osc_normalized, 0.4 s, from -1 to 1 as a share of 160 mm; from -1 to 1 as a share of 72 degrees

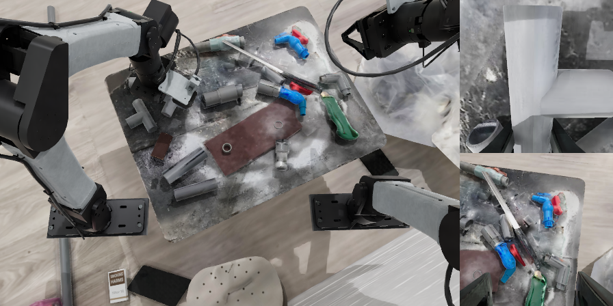R 291 -237 257, 53 34 -77, 53 -85 0, 60. L 290 160 29, 4 0 -100, -92 39 -4, 24. Camera -90 15 731, 31 -3 -95, -3 -100 2

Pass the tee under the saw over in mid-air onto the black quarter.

[0.000, 0.000, 0.000, 0.000, 0.000, 0.000, -0.22, -0.004, -0.002, -0.004, 0.001, 0.004, 0.001, 1.00]
